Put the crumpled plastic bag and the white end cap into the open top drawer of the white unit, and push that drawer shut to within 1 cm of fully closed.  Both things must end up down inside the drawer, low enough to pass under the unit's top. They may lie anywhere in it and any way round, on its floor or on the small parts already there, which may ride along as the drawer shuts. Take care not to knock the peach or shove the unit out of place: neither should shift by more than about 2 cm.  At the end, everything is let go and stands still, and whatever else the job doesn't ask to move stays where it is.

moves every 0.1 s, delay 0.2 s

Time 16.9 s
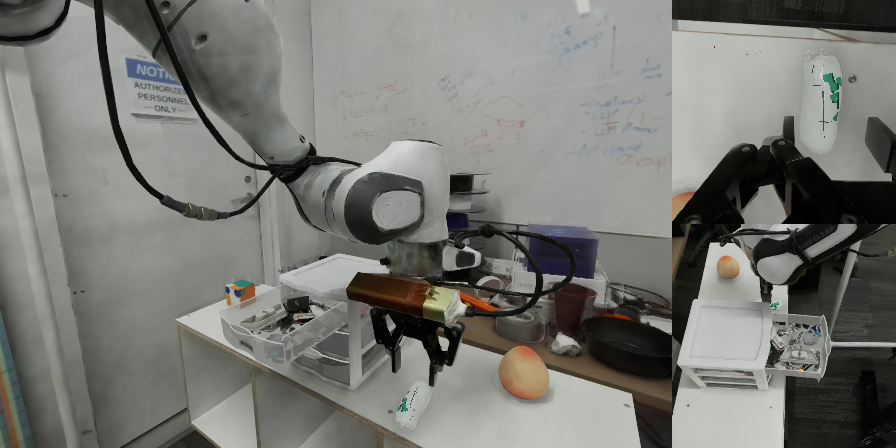C511 R524581368500600500417500555057e436455315

R499498499
R499498499
R499498499
R499498499
R499498499
R499499499
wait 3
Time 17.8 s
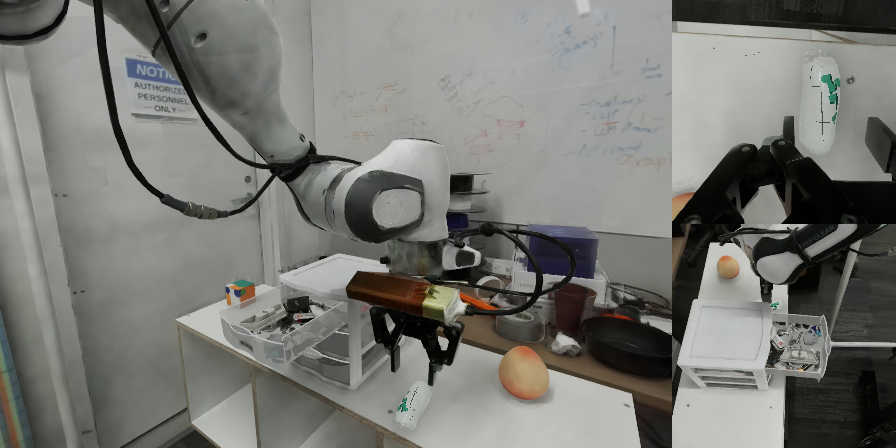C511 R524581368499600499417500555057e436455315

hold
R499509498
R498518497
R499529497500501500500
R501537499
R505539501
R507538503502500497500
R508528504502500497500
R509518506502500497500
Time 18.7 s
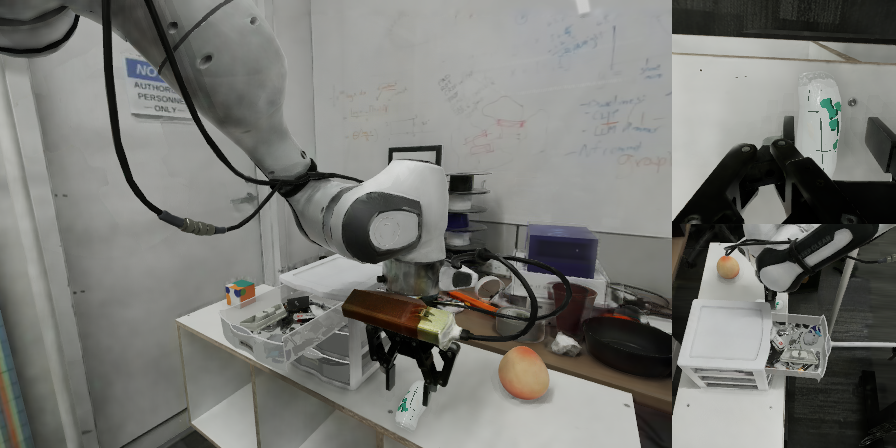C511 R522589365497600498417499556057e437458316

R509510507502500497500
R509505508503500497500
R509505508503500497500
R508505507502500497500
R506506506502500498460
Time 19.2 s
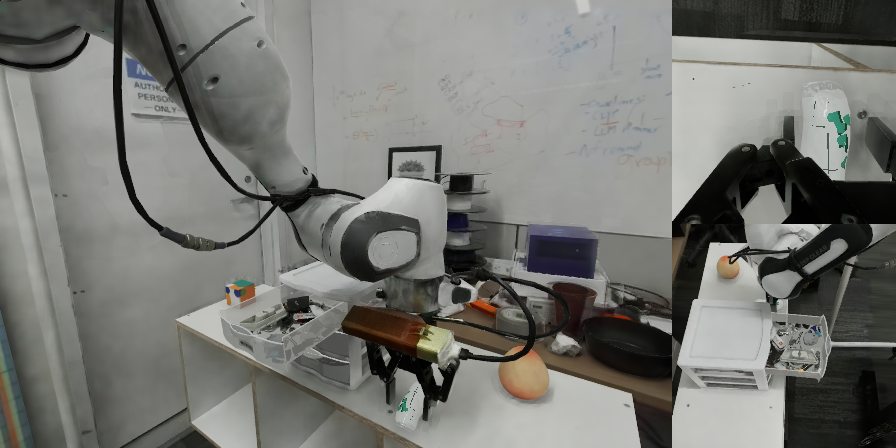C511 R522593365498600498417500556057e439460317

R504506504501500499460
R503504503501500500460
R503502501500500500460
R502500501500500500465
R500500500500500500466
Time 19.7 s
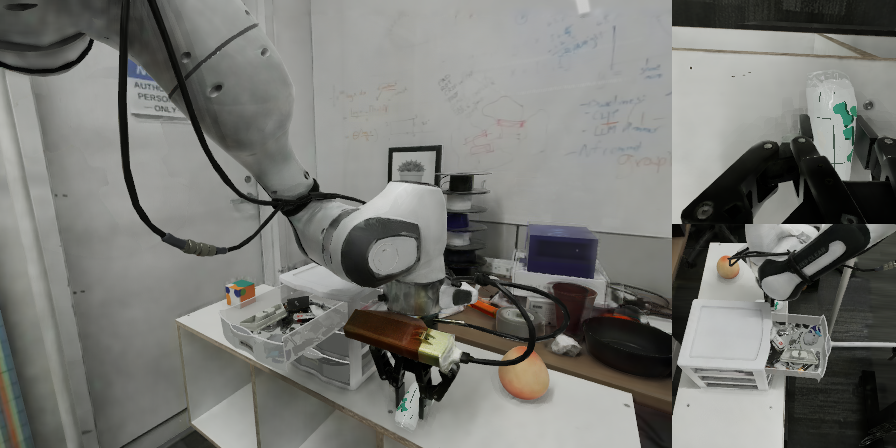C511 R523594367500600500417500556034e439461317

R499501500500500500466
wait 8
R498487499
R497474498
R494452494
R490432489
R481417480498501502490
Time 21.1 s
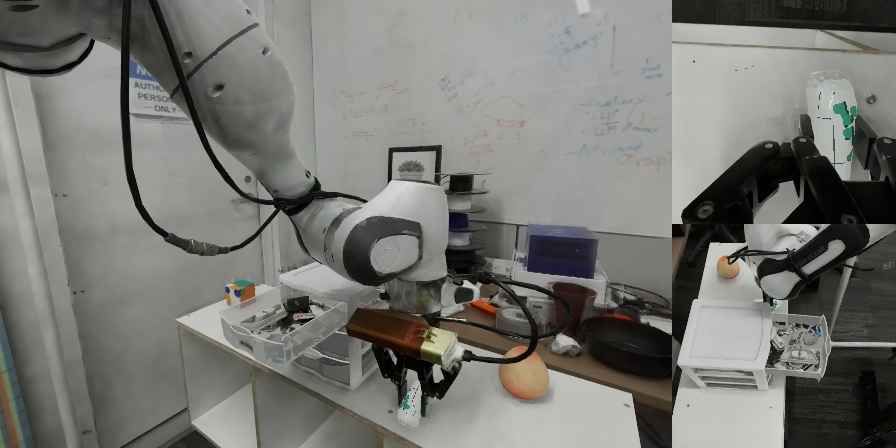C511 R525593367501600501417500556034e439460317

R475410472497501502490
R467410468497502502490
R461414468496503502490
R448421473496503502490
R439428479496504502490
